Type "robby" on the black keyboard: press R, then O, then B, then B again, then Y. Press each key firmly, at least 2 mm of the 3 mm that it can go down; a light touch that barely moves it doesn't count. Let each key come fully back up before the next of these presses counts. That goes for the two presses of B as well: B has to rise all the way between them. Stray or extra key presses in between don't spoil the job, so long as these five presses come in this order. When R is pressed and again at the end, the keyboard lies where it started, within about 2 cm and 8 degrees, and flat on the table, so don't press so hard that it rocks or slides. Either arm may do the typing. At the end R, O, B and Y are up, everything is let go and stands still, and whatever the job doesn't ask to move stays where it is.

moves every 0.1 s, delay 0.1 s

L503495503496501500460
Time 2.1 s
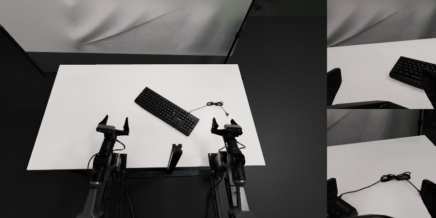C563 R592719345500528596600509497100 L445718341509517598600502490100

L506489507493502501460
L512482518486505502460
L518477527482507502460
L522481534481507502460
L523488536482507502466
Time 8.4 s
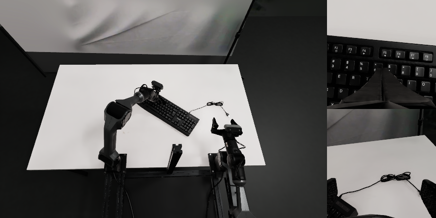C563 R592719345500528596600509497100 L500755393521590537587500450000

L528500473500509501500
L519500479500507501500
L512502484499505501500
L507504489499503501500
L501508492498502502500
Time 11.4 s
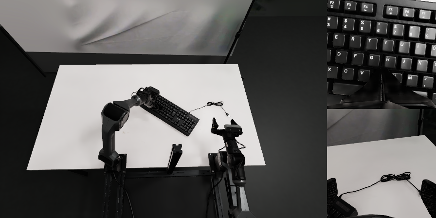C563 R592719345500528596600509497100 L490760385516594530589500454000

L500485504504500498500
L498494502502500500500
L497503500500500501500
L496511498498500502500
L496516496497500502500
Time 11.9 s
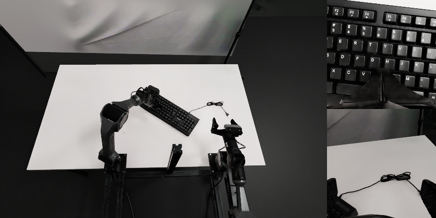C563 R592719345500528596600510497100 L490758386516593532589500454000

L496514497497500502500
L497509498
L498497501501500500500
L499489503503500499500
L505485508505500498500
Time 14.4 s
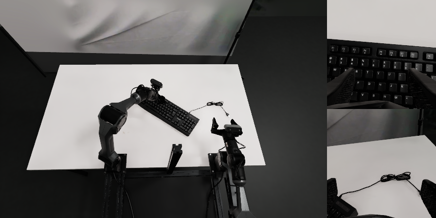C563 R592719345500528596600510497100 L496742391524586544588500452083

L491475487504500498517
L493486491
L495494494
L496498497
L497500497
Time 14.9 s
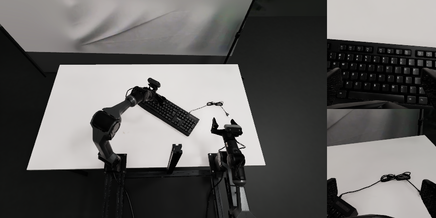C563 R592719345500528596600510497100 L495736388526584547587500451099

L497499498
L497499498
L497499499
L498500499
hold
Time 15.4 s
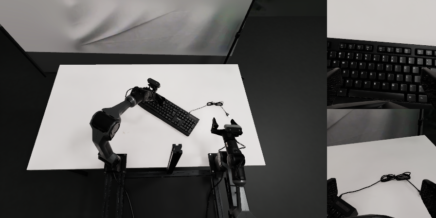C563 R592719345500528596600510497100 L494736388526584547587500451099

hold
hold
hold
hold
hold
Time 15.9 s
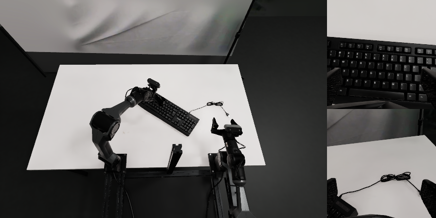C563 R592719345500528596600510497100 L494736387526584547587500451099

hold
hold
hold
hold
hold
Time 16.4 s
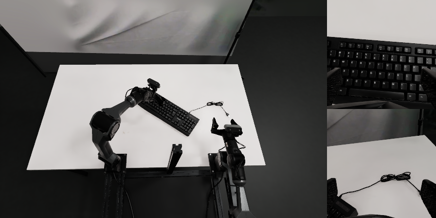C563 R592719345500528596600510497100 L494736387526585547587500451099

hold
hold
hold
hold
hold
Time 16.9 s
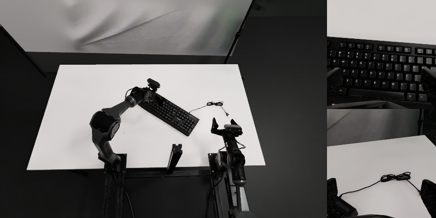C563 R592719345500528596600510497100 L494736387526585547587500451099

done
